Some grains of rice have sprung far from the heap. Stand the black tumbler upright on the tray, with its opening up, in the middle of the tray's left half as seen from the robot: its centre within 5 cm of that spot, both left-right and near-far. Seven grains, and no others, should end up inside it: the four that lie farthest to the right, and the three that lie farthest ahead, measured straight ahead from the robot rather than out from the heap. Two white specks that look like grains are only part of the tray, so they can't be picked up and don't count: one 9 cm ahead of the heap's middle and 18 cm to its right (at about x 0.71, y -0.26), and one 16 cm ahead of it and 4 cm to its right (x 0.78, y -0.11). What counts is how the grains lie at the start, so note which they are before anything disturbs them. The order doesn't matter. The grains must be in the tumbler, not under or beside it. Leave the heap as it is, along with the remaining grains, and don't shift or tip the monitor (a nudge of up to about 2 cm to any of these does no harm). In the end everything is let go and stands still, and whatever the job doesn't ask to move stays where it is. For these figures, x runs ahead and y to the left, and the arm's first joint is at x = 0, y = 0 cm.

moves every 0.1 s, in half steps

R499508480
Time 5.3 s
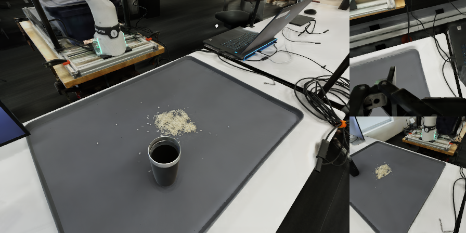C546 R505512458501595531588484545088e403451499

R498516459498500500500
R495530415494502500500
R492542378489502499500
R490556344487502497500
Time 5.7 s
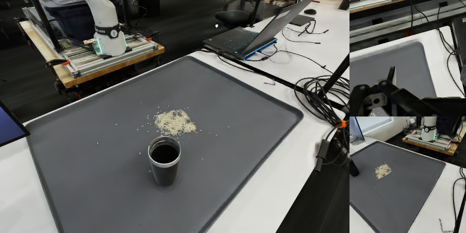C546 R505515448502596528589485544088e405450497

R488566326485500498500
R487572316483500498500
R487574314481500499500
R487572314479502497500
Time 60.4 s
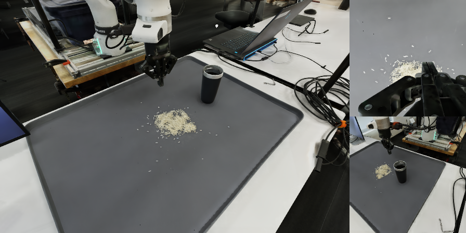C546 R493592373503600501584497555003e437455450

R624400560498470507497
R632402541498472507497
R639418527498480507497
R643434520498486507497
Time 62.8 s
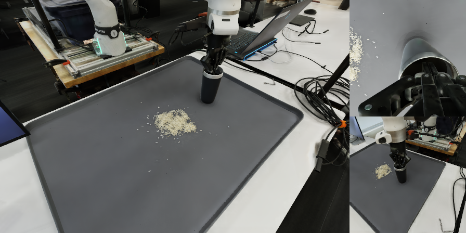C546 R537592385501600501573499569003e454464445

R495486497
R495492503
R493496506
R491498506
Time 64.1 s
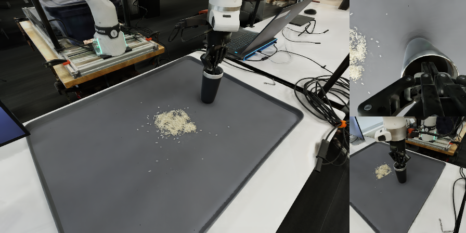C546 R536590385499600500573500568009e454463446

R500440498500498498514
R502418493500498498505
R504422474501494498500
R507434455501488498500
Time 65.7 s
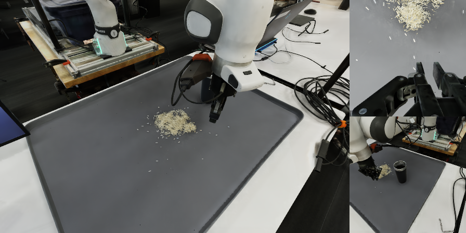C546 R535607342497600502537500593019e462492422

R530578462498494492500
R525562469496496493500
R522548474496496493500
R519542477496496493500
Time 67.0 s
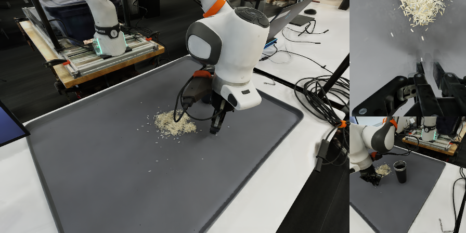C546 R537617339497600502536500593019e464500419

R515526484498498492500
R515526486498498492500
R514524488499498494500
R510518491
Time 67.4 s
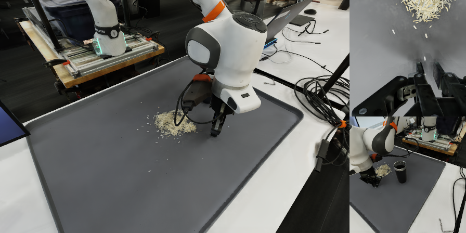C546 R538619338498600500536500593019e465502418

R509512494
R507506496
R505508497
R506506499
R506506499
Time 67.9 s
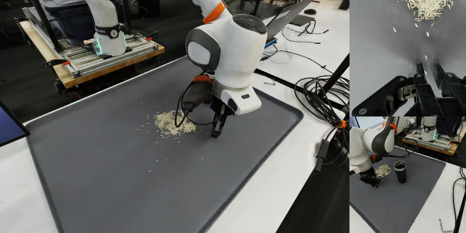C546 R538619338499600500535500594019e465503418

R506506499
R504506499
R502506501
R502506501
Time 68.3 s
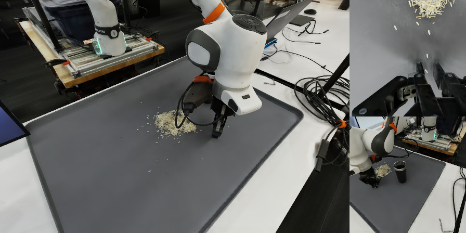C546 R538620337500600500535500594019e465503418

R500506502
R500506502
R500506502
R500506502
R500506502
R500506502
R500506502500500500481
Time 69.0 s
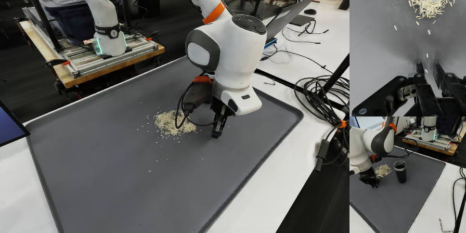C546 R539620337500600500535500594018e465503417

R500506502500500500481
R500504502500500500484
R497498505500500500494
R497496503
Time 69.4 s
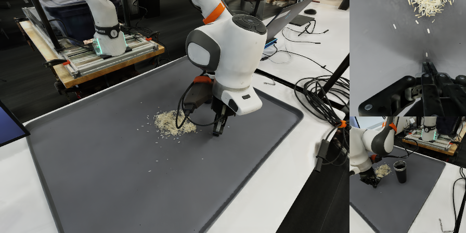C546 R539620337500600500535500594003e465503418

R497496503
R497480503
R497462505
R497422511500506500497
R495382520500510500497
R492338549502526501497
R482310585503540503497
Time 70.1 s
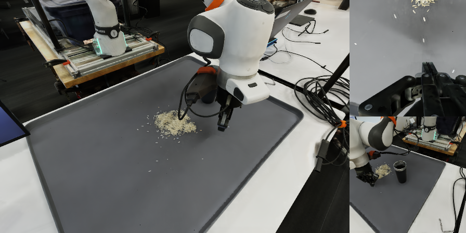C546 R542608337504600498540500592003e463497420

R473306624506552507497
R466312653506558509497
R456346680506556509497
R447378694504554509497
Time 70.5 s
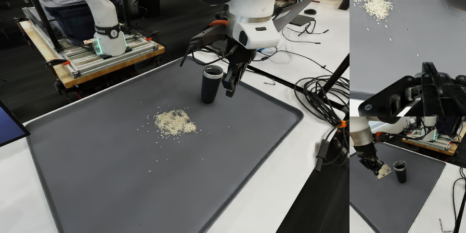C546 R545585354504600499561498579003e460478431

R440420688504540509497
R437448676502530510497
R442468640500520506497
R449478610499514504497
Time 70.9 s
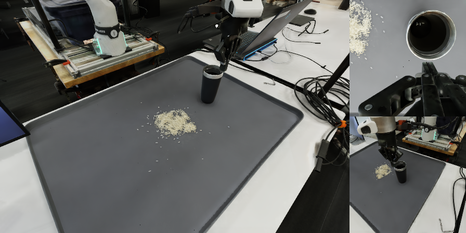C546 R543579377501600501570499571003e455466443

R455494569499510502497
R461506541498508500497
R466520521498508500497
R471528515498508500497
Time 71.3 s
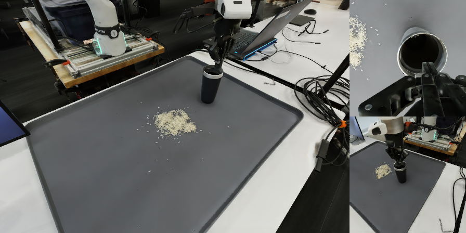C546 R540583382501600501571499570003e454464446

R476532510498506500497
R481534507499506502497
R483528504499506502497
R484522502499506502497
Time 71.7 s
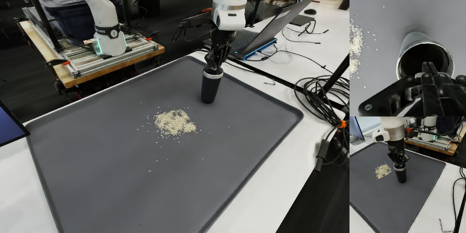C546 R539590383501600501571498570003e455465445

R486508501499506502497
R486496501497506503497
R486486501496506501497
R486482501496506501497
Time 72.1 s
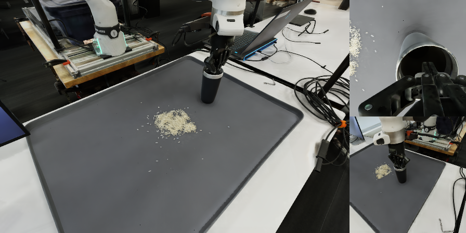C546 R540592383501600502571498570003e456466444

R484482502497506503497
R482484502497506503497
R483484504
R485484506
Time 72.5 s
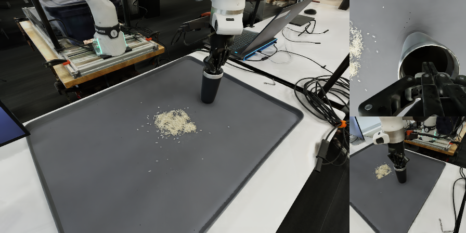C546 R539591383501600501573499568003e456465445

R489486505
R491490504
R494496501
R496502499
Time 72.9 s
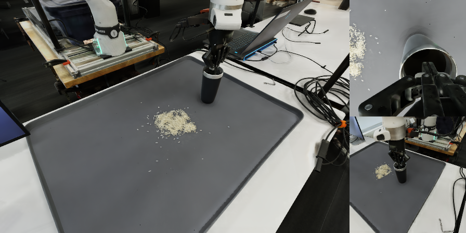C546 R538589384501600500573500568003e454464446

R500504498
R501504498
hold
R502502500
R502502500
R502502500
R502502500
R502502500
hold
R502484500502498500516
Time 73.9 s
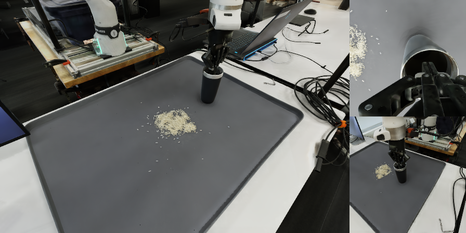C546 R537590384500600500573500568004e454464446

R502464500502498500516
R502438491502500500514
R501414485502500500505
R497420462
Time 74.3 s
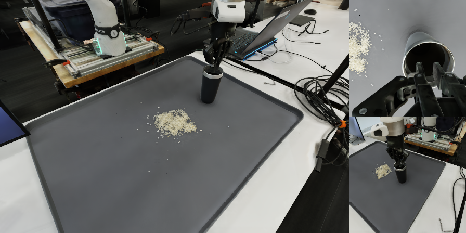C546 R538583382499600500574501568019e453463447

R493434440
R488466404
R488492375503500497500
R492532362503502497500
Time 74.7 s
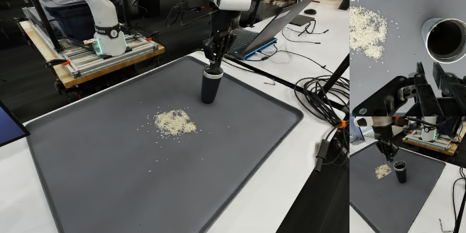C546 R534576369499600498575502566019e452464444

R497566356
R506612367506502499500
R510642376506502499500
R517656395505502497500
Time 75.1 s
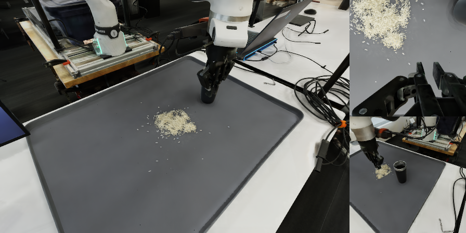C546 R531590351497600500577503564019e458476432

R522658408503500495500
R526636430502498491500
R526614448500498492500
R526582465500498490500
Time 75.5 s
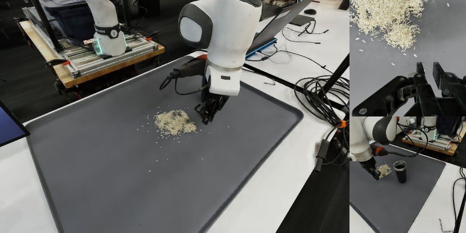C546 R531611342496600501577502563019e463490423

R524558473498498490500
R522538480498496490500
R518528483498496492500
R517520485500498492500
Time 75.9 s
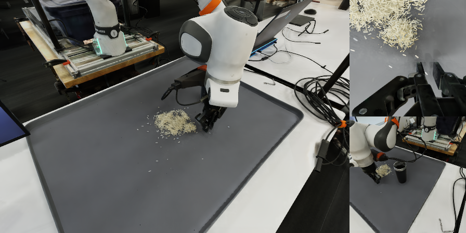C546 R532617341497600501577502564019e464495421

R516518488500498492500
R514514488500498492500
R514512490500498492500
R514510490500498492500
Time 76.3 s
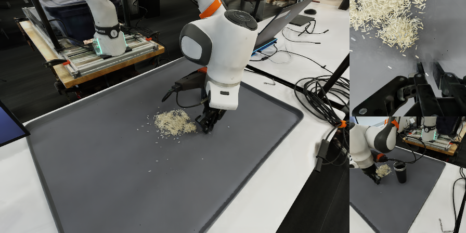C546 R532619341497600501577502564019e465497421

R514510490498498492500
R514510490498498492500
R512508491498498492500
R512508491500498492500
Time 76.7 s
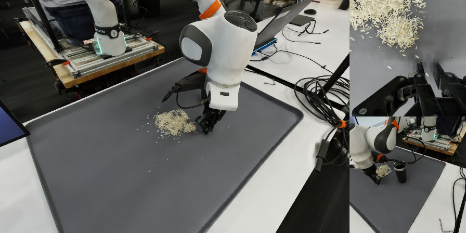C546 R532619341497600501577502564019e465497420

R512508491500498492500
R512510491500498492500
R510510491500498494500
R507508494
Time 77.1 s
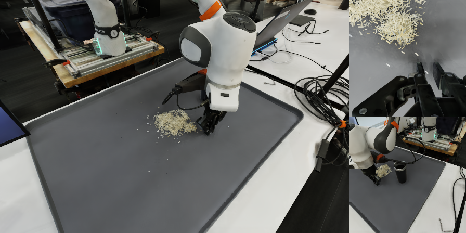C546 R533619340498600501577501564019e465498420

R505508497
R503508497
R504508499
R504508499
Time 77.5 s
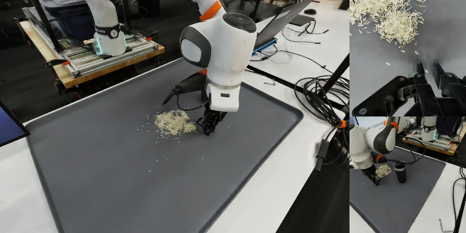C546 R533619340499600501576500564019e465498420

R502508500
R502506500
R502506500
R500506500
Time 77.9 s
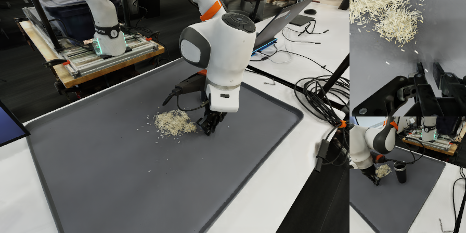C546 R534620339500600501576500564019e465498420

R500506500
R500506500
R500506500
R500506500
R500506500500500500481
R499506502500500500481
R499506502500500500484
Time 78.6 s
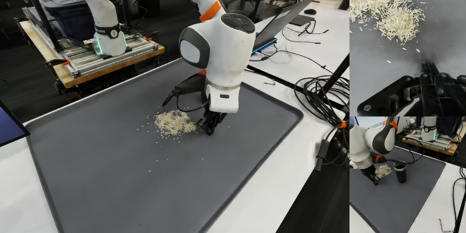C546 R533620339500600500577500564004e465498420

R501506506500500500494
R500504506
R500504506
R500488506
R500470506
R501430514
R501390522
R502342549500496500497
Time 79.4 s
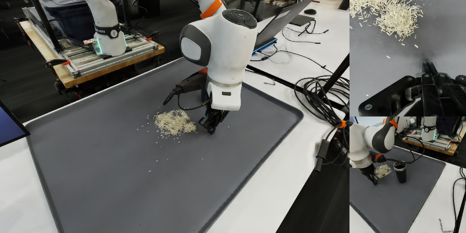C546 R535616338501600499576499565003e464496421

R497306581
R489298620505494505497
R481302647506494507497
R475336673504496507497
